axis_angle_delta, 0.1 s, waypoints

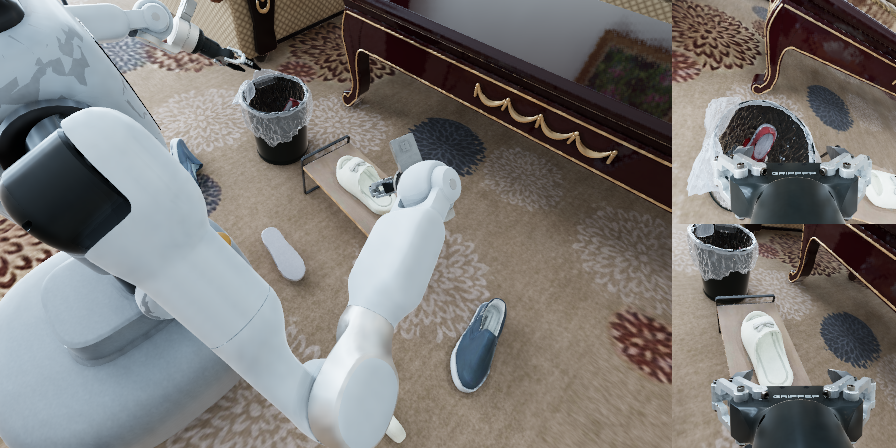R 531 -186 339, 46 52 -72, 87 -42 25, 101. L 526 410 356, 71 -28 -65, 5 -90 44, 101. Camera 11 -527 1003, 39 42 -82, 74 -68 1

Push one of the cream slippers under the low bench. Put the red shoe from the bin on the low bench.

right position: 1.8 1.5 -2.2; rotation: -0.52 0.56 0.64 8.5
left position: 1.2 0.1 -2.0; rotation: 0.54 0.74 0.40 5.0
